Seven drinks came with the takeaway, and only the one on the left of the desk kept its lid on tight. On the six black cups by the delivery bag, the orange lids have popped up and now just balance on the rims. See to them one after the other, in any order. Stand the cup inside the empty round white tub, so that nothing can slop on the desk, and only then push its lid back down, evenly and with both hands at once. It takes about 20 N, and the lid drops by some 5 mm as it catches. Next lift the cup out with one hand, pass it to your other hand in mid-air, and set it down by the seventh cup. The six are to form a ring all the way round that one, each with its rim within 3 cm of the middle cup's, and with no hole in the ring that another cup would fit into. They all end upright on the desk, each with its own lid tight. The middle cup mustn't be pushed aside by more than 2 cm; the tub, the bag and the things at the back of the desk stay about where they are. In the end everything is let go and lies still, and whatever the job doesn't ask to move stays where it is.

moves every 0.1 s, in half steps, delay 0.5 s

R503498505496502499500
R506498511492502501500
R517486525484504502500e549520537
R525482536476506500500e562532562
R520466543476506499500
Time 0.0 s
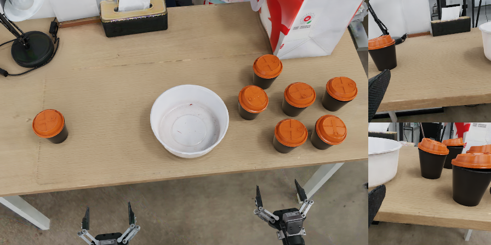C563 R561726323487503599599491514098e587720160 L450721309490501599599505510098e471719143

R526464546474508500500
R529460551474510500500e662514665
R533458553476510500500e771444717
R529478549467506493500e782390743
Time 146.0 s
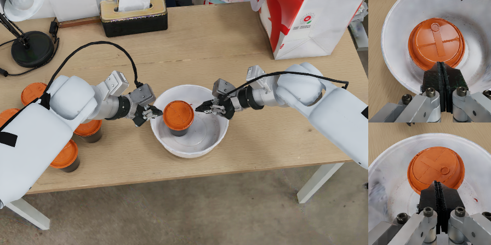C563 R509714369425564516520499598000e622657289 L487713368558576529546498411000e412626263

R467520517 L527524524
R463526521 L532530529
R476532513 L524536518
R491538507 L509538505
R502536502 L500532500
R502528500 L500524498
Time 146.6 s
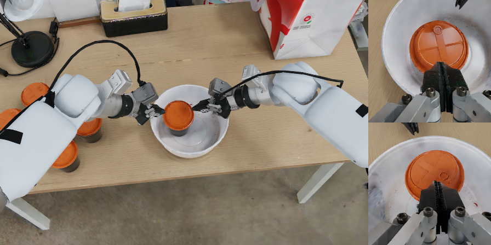C563 R506715371424563516520499598000e620658291 L489715370558576529547498412000e414628266

R502520498 L498518498
R502518498 L499516496
R505520497e500496500 L497520492
R507524493e502496498 L498522488
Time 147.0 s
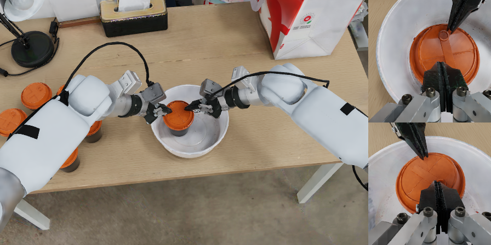C563 R501722373424563516520499598000e615660293 L493722373559576529547498412000e417632270

R509524493 L498522486
R507520495 L498520488e490514497
R507516495 L498518488e492512499
R507516495 L498518488
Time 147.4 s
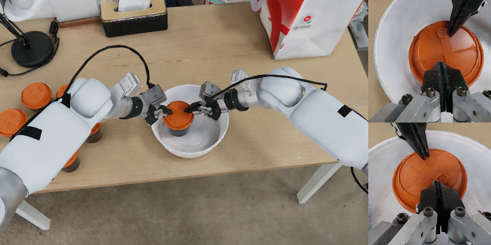C563 R501723373424563516520499598000e615661293 L493723374559575530547499412000e417633270

R507516495 L497518490
R507516495 L497516490
R506504499 L497506493
R504492503 L496494499
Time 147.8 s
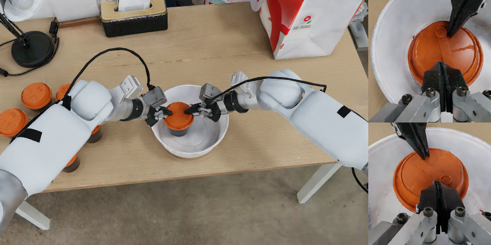C563 R501725373424563516520498598000e615661293 L493724374559575530547499412000e416634270

R510474501498500498540 L490476497498500502540
R514456498500500500540 L483460491500500502540
R529434494502500502540 L468438483502500500540
R540422488504500503540 L457426474502500500540
R533432493504500503540 L461440478502500500540
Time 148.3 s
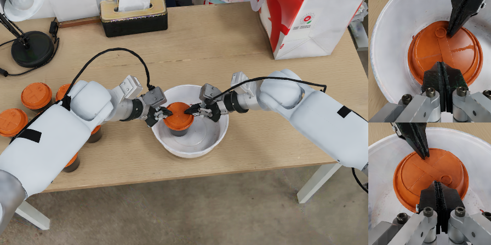C563 R501725372424563516520499598000e615660293 L493724373559575530547498412000e416634270

R519448495504500503540 L473454488504500499540e474488470
R506468499502500502530 L487476494502500498530e484498484
R500478502502500502517 L498484500502500498517
R497484504502500502507 L502490502502500500507
